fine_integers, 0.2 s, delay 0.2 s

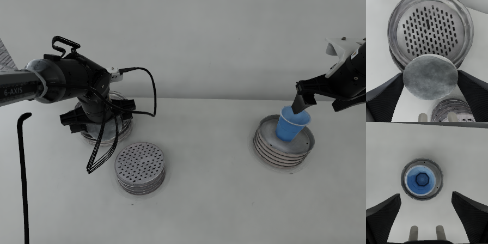R 380 -260 191, 31 3 -95, 9 -100 -1, 92. L 418 238 85, 38 16 -91, 38 -92 0, 88. Camera 23 48 496, 70 -3 -71, -1 -100 3
37983,-26045,19089,-30816,-1299,-4875,9160,41835,23815,8488,-29341,-5788,-6317,8796

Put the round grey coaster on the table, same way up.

37979,-26040,19090,-30816,-1299,-4875,9160,35139,22217,11761,-30149,-2797,-5835,7692
